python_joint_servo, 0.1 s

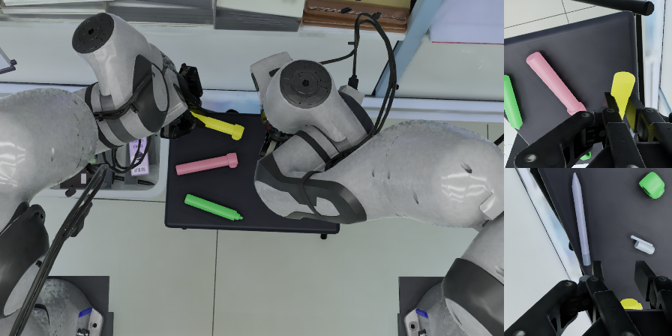R joints 63 3 -18 -151 7 160 -30, 323 -41 -185, 5 10 -99, -92 39 -1, 38. L joints -51 4 19 -150 -50 150 118, 350 97 -193, -11 -36 -93, 96 -28 0, 17. Camera -3 -18 1145, 19 1 -98, 0 -100 -1
right.servo_j([1.103, 0.047, -0.316, -2.644, 0.123, 2.797, -0.524])
right.gripper.move(0.038)
left.servo_j([-0.887, 0.072, 0.329, -2.614, -0.870, 2.619, 2.055])
left.gripper.move(0.017)

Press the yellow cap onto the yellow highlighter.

right.servo_j([1.108, -0.004, -0.323, -2.681, 0.029, 2.734, -0.283])
left.servo_j([-0.826, 0.179, 0.325, -2.571, -1.066, 2.544, 2.344])
left.gripper.move(0.000)
